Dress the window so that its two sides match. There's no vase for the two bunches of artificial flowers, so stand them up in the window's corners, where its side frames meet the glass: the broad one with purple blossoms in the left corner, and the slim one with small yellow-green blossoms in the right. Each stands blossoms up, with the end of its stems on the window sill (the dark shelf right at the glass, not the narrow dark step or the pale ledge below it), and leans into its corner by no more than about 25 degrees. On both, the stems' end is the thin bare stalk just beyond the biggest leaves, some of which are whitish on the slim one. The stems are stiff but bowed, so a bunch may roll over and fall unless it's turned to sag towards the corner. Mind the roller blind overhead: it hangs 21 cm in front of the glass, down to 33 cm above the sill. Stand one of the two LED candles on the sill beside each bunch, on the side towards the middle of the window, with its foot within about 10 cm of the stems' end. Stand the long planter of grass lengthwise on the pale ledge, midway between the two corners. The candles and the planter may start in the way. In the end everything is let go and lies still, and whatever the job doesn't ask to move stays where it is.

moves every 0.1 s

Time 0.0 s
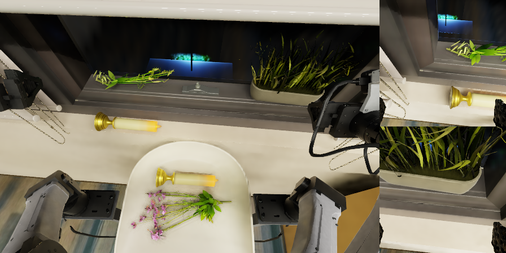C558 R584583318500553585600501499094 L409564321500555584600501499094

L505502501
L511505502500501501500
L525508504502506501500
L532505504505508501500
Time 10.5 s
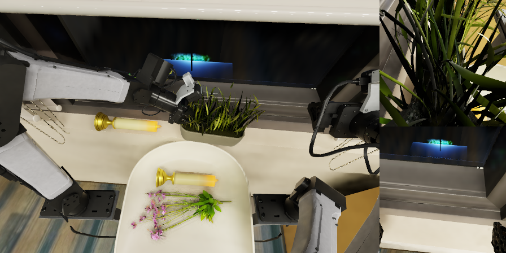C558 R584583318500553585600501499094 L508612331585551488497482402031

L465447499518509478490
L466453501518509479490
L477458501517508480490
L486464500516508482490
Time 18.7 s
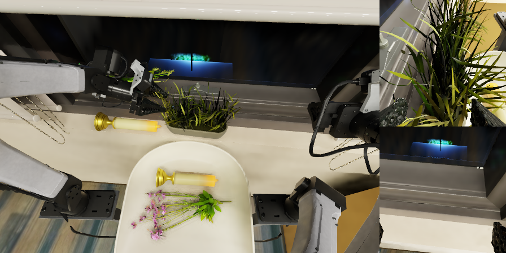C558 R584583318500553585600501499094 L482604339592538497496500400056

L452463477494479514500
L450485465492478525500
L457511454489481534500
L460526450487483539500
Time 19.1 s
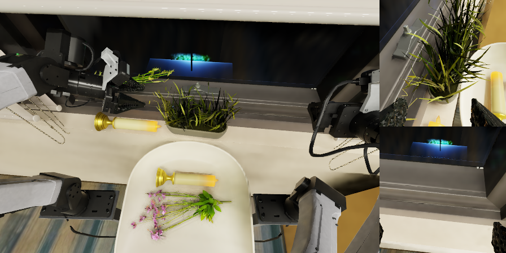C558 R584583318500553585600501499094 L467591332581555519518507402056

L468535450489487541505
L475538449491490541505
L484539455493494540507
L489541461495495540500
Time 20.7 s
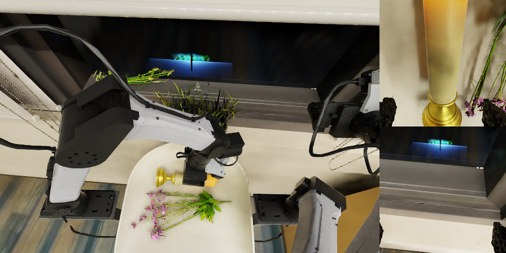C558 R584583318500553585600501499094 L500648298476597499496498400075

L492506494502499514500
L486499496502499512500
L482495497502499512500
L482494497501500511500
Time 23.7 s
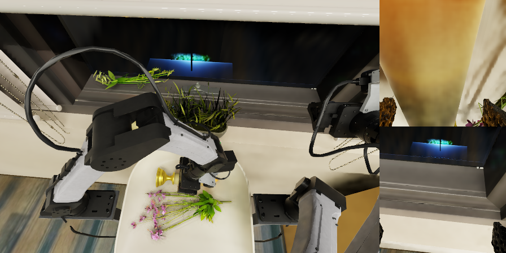C558 R584583318500553585600501499094 L492663296463593501497500400075

L500507505500501497500
L500507505500501497500
L500507505500501497460
L500507505500501497460
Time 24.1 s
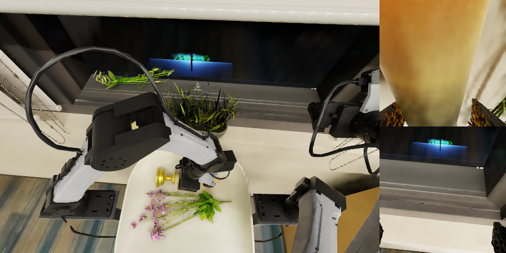C558 R584583318500553585600501499094 L492663296464593501497500400048

L500505504500501497460
L501504503500501498461
L501504503500501498461
L502504503501501498461
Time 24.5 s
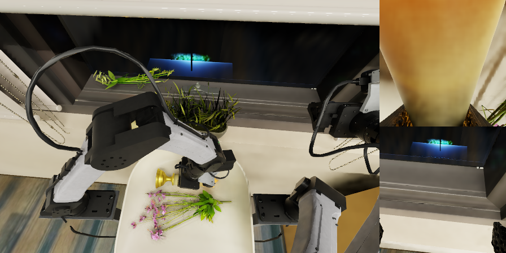C558 R584583318500553585600501499094 L492663296464593501496499400040

L502504503
L502504503
L502504503
L502504503
L502504503
L502504503
L502504503
L502504503
L498494501500500500490
L495484499499499502490
L499472499502495500490
L503460499504492497490
L512448497510483489490
L522440495515475482490
L525439492518471478490
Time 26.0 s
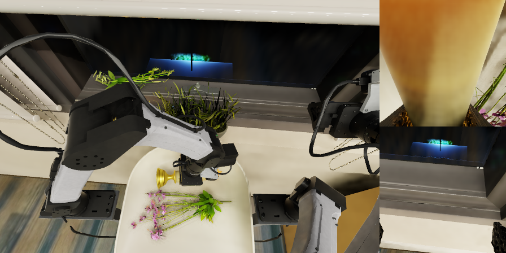C558 R584583318500553585600501499094 L494655297471596503508506400040

L527443489519471477490
L529447486517471475490
L533448488516471472490
L538448489511471468490
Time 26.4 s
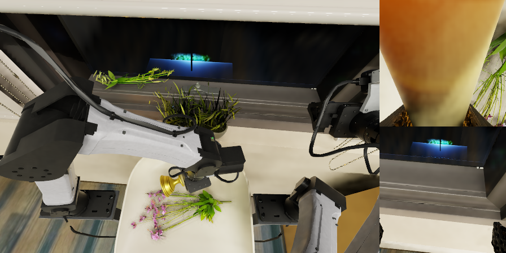C558 R584583318500553585600501499094 L501639292490598515537518409040

L542447490507471465490
L545447490504472463490
L547446490502473461490
L550444490500475459490
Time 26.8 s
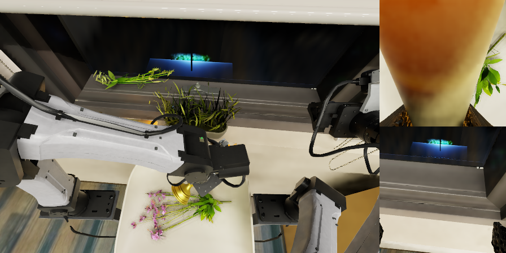C558 R584583318500553585600501499094 L510628289513597520561508421040

L554440491498477458490
L559435495496479455490
L562431497495481454490
L566424504496485451490
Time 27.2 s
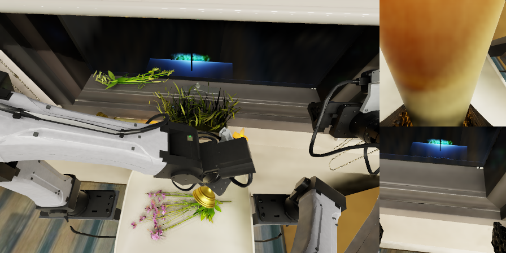C558 R584583318500553585600501499094 L523618289539589523574485434040

L568417509497488450490
L569412522502491450490
L568408533507493451490
L562409551514494456490
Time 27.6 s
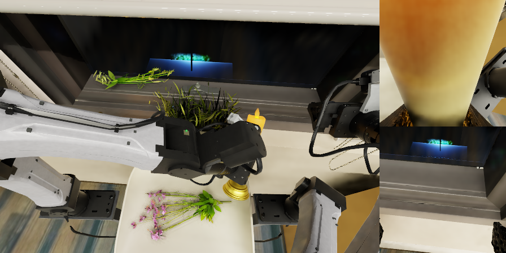C558 R584583318500553585600501499094 L538606294563572527570462439040

L558411562520495461490
L553419570527496469490
L547428573531497477490
L542437574533500485490
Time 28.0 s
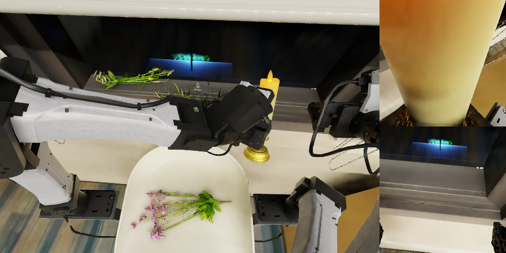C558 R584583318500553585600501499094 L550596316572554543566463434040

L539440575534502490490
L542443571533507493490
L546447567532511496490
L555450555529519496490
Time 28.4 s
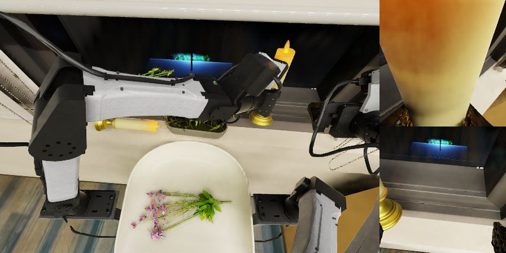C558 R584583318500553585600501499094 L561592341572545553564485425040

L560454542525526496490
L557462528521528494490
L546460537521521489490
L524463542518510487490
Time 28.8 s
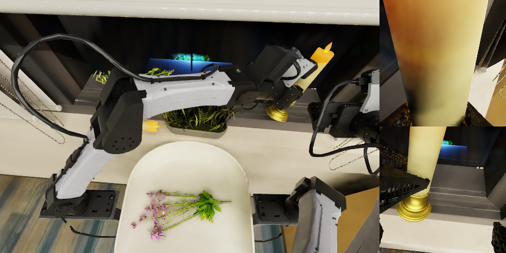C558 R584583318500553585600501499094 L578595342583544533541491409040

L508464546517500485490
L496465547517493486490
L494467548516491487490
L494467548516490487490
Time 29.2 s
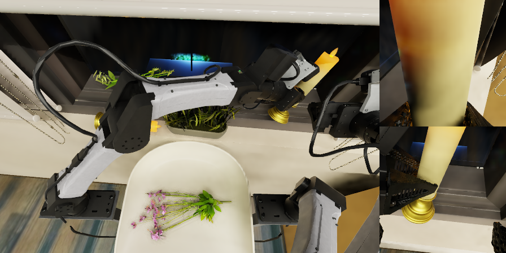C558 R584583318500553585600501499094 L582598341586544526533490406039

L493466548516490487490
L493465548516490487490
L493465548515489487490
L493464549515489487490
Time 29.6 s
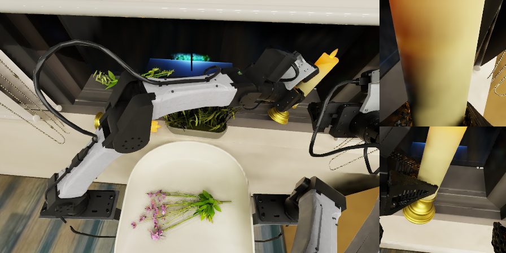C558 R584583318500553585600501499094 L582598341587543525532491406039

L492464549515489488490
L493464549515489488490
L492464549515489488490
L490464541515489488490
L488464534515489488490
L485463523515489488490
L483450511515489486490
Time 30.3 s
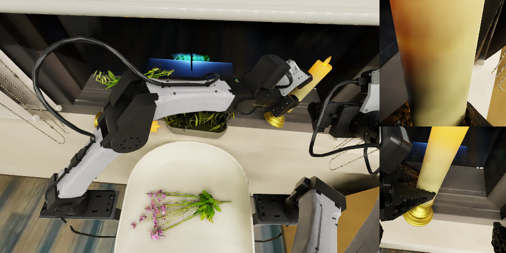C558 R584583318500553585600501499094 L580603341586543527533493406040

L482444501514489487490
L485443491513490487490
L493433492512492485490
L499424495511493483490
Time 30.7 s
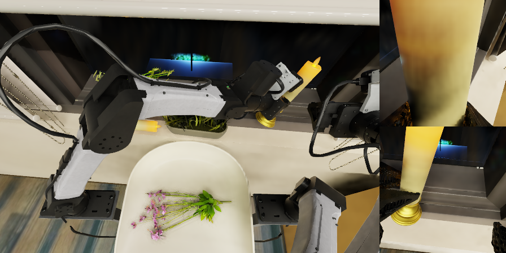C558 R584583318500553585600501499094 L573603341583542538542499409040

L505424495510496482490
L506425494509498482490
L506425494508500481490
L506426495508500481490
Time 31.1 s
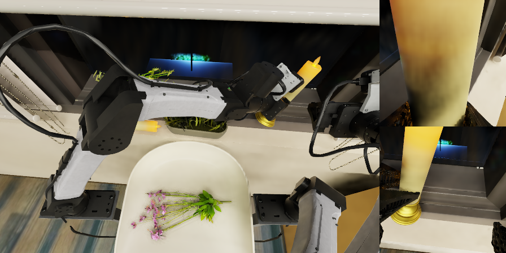C558 R584583318500553585600501499094 L573603341581542540544501410040

L506426494508500481490
L506426494508500481490
L506421495509499480490
L505425497508498481490
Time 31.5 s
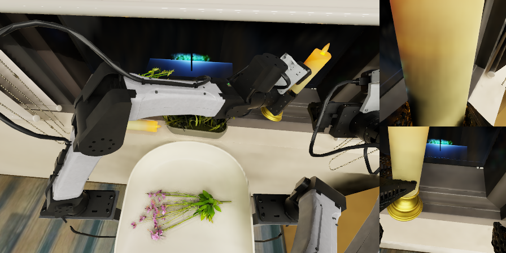C558 R584583318500553585600501499094 L574593340584535542545501411039

L506439504507496485490
L507454510506494488490
L509466517505492489490
L511477521504491491490
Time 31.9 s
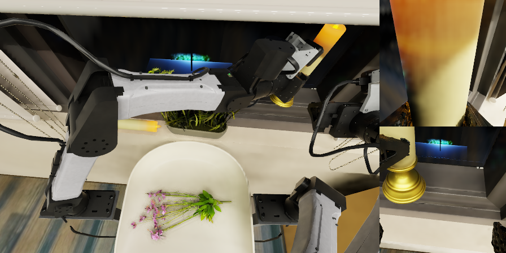C558 R584583318500553585600501499094 L574576343584521550550501414040

L513490525503490493490
L515505528502489495490
L515523530500488498490
L514532531499488500490
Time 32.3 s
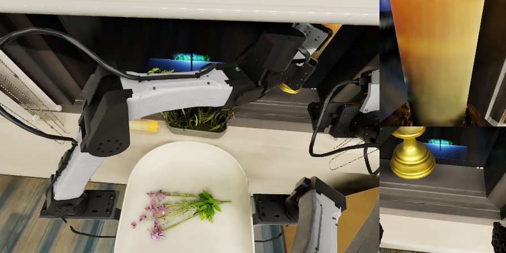C558 R584583318500553585600501499094 L577571349580514559559502419040

L511529524498491500490
L508529519498493500490
L506529515498494500490
L507530515498494500490
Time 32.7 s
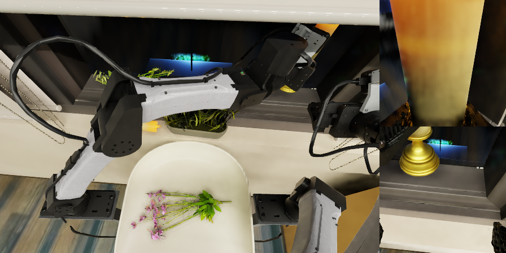C558 R584583318500553585600501499094 L578575353575514564564503424040

L508528513498495499490
L508526512498496499490
L508523511498496498490
L508522511498497498490
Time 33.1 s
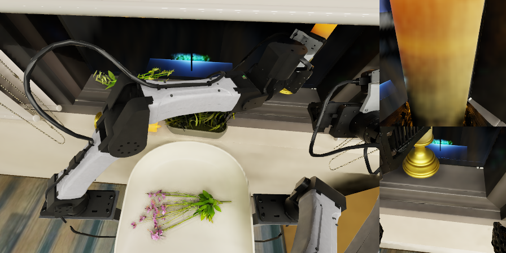C558 R584583318500553585600501499094 L578578355573515567567503426040

L508522510498497498490
L508524509498497498490
L508525509498497498490
L508522508498498498490
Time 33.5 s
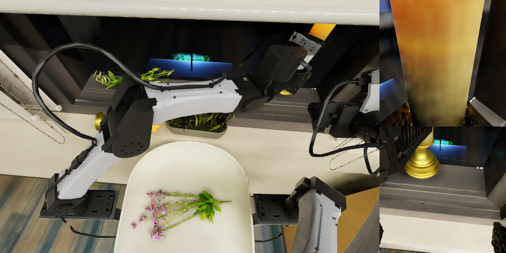C558 R584583318500553585600501499094 L579581356571515569569504428040

L508519506498499497490
L508516506499499497490
L507515505499500497490
L508515505499500497490
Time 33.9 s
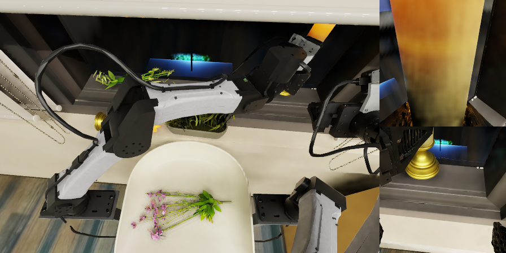C558 R584583318500553585600501499094 L579581356570515569570503428040

L508515505499500497490
L507514504
L504510503
L501502502
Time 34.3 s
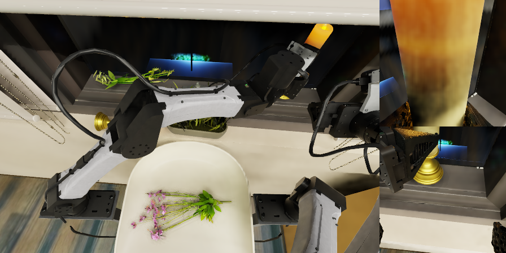C558 R584583318500553585600501499094 L580587357570516569570502429040

L500495501
L501494500
L501496499
L500498500
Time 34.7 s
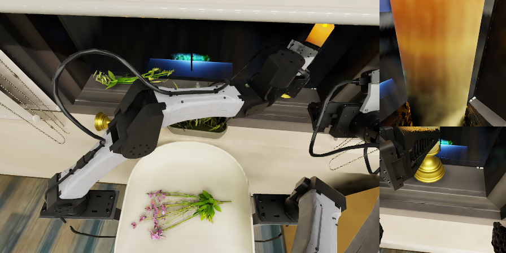C558 R584583318500553585600501499094 L581585357571514569570501429040

hold
hold
L500502499
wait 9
L499505499
L498508499
L498508499
L498508500
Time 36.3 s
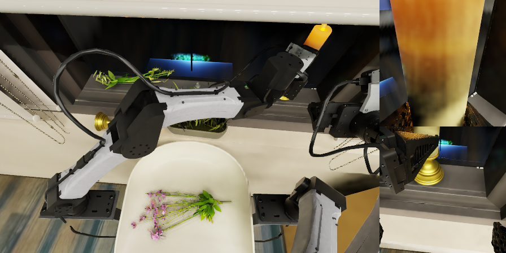C558 R584583318500553585600501499094 L580587357570516569570501429040

L498504500
L499505500
L499506499
L499505500
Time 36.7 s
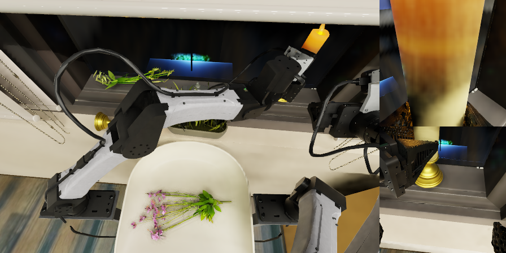C558 R584583318500553585600501499094 L580590357570516569570502429040

L499504500
L499505500
L500506500
L500507500
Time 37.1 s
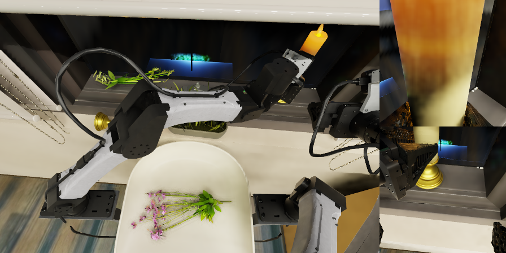C558 R584583318500553585600501499094 L580591357571515569570501429040

L499510500
L499513500
L500513500
L500513500
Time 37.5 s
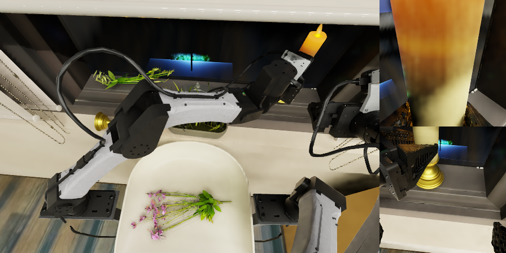C558 R584583318500553585600501499094 L580591357571513569570500429040

L500513500
L500513500
L500513500
L500513500
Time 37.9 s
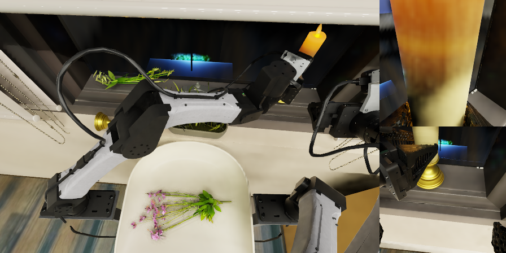C558 R584583318500553585600501499094 L580591357571512569570500429040

L500512500
L500512500498500503490
L500512500498500503490
L500512500498500503490
L500511500498500503490
L500511500498500503490
L500511500498500503490
L500500500500500500490
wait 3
L500500500500500500535
